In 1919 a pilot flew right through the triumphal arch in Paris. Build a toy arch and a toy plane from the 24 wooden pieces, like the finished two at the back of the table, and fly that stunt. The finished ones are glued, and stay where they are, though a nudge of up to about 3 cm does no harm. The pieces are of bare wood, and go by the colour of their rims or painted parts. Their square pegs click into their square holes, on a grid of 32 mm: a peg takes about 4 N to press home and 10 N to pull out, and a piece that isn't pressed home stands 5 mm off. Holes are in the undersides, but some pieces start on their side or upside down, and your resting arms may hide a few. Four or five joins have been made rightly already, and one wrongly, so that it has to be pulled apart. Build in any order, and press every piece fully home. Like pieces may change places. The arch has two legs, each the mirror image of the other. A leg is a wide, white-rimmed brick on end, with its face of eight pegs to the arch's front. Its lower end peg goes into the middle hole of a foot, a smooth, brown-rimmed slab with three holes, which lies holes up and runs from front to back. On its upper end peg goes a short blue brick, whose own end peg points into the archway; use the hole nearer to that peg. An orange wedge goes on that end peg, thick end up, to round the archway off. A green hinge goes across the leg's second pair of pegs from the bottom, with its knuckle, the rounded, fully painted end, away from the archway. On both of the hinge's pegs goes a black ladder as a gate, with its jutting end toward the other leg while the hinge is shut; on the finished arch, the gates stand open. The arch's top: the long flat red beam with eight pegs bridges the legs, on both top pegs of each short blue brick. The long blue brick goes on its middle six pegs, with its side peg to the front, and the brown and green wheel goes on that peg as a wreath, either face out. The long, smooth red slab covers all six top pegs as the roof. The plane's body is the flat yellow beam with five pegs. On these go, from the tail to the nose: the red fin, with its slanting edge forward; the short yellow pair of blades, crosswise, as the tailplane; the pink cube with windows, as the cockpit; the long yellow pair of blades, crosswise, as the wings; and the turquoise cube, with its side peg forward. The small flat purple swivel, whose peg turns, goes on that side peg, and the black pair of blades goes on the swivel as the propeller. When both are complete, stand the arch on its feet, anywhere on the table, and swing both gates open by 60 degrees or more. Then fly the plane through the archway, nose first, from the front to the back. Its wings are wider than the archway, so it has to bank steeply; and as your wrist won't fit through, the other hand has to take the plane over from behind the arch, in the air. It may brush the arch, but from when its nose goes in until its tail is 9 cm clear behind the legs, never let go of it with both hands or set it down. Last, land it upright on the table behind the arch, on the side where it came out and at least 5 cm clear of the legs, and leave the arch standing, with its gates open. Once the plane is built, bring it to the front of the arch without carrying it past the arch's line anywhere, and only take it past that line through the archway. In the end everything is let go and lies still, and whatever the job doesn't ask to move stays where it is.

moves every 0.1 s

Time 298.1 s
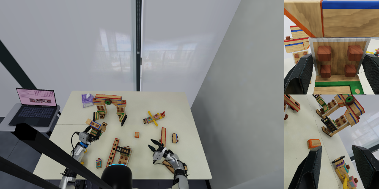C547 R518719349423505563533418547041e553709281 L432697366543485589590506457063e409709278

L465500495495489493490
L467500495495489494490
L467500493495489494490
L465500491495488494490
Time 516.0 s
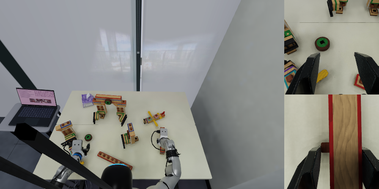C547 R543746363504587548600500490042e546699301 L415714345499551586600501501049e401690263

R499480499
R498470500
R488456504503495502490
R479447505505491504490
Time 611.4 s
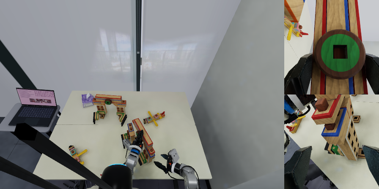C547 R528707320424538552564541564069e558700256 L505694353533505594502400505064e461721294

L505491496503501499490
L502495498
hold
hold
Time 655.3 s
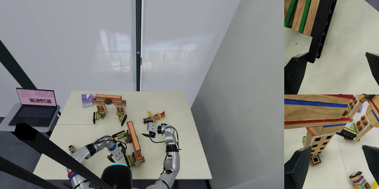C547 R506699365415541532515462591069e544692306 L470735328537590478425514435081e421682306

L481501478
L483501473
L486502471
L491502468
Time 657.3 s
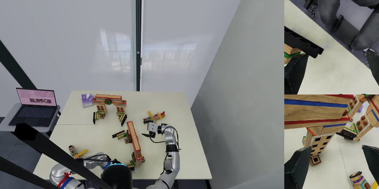C547 R506699365415541532515462591069e544692306 L466735304536591478425515436081e409678294

L498502501
L499502498
L499501497
L499501497
L499501497
L499501498
L500501498
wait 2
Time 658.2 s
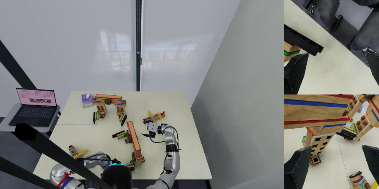C547 R506699365415541532515462591069e544692306 L465735304536591478424514436081e409678294

hold
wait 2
Le496514497
Le494529494
L501497504e495538492
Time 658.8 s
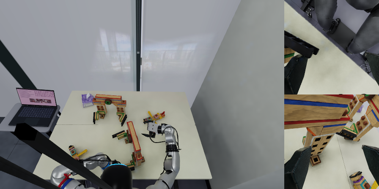C547 R506699365415541532515462591069e544692306 L465737302536589474425511435081e408684293

L501494509505501499500e498533493
L500494509505500499500
L498496507504499501500
L497499502
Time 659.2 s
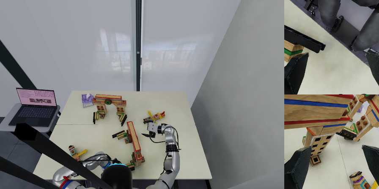C547 R506699365415541532515462591069e544692306 L466735304537590478424516437081e408690292

L497501499
L499501498
L499501499
hold
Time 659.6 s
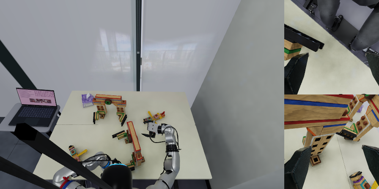C547 R506699365415541532515462591069e544692306 L465735304536591478425515436081e408691292

hold
hold
hold
L501494500
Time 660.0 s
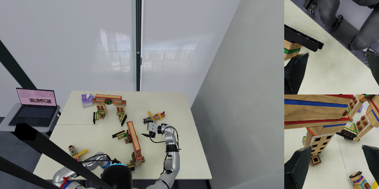C547 R506699365415541532515462591069e544692306 L465735304536591478425515436081e408691291

L501488500
L501479500
L502473498499499498500
L510472499499496491464
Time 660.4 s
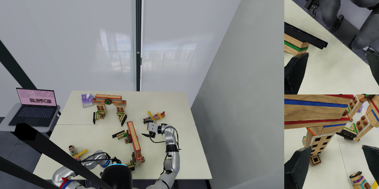C547 R506699365415541532515462591069e544692306 L466728304537590479425516436076e408688292

L518473498498494485464
L524476500499492480476e496491493
L525478501500491479494e496493492
L524481503500491479500
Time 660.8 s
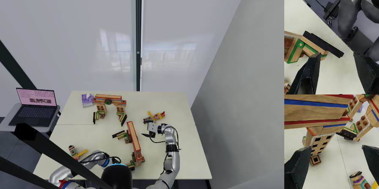C547 R506699365415541532515462591069e544692306 L472721305555582483434530431046e407686290

L524481503500491479500
L521480506501490479500
L520479507501489479500
L518479508501488479500
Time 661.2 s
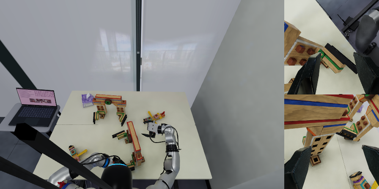C547 R506699365415541532515462591069e544692306 L481714306577564492454546424046e405687287

L516478509502488480500
L513478510501488480500
L512478511501488480500
L509478512500487481500
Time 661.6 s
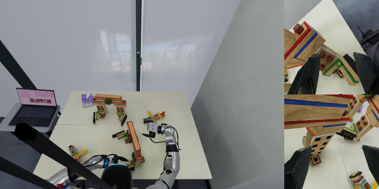C547 R506699365415541532515462591069e544692306 L485708309588547503474554420046e404688284

L507478512501486481500
L504478513500486482500
L502478513500486482500
L499479514499485482500
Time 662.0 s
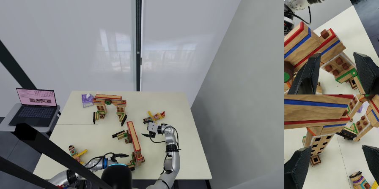C547 R506699365415541532515462591069e544692306 L487701315595525521503558418046e403689281

L497480514499485482500
L494482514498484483500
L492482515498484483500
L489485515497484484500
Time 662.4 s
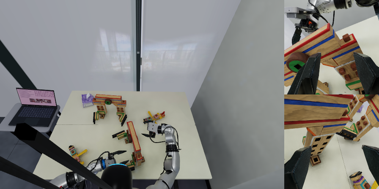C547 R506699365415541532515462591069e544692306 L486695319593509536527554420046e403689279

L487486516497483484500e498495494
L483489517497483486500e498494494
L481493517496482486500
L478497518495482487500
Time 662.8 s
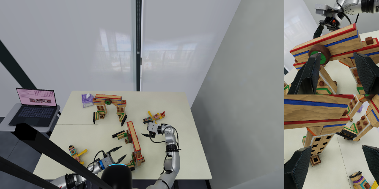C547 R506699365415541532515462591069e544692306 L479691326582493557554543428046e402689276

L477497518495481488500
L474499517495481488500
L472502516494480489500
L471505514494480490500
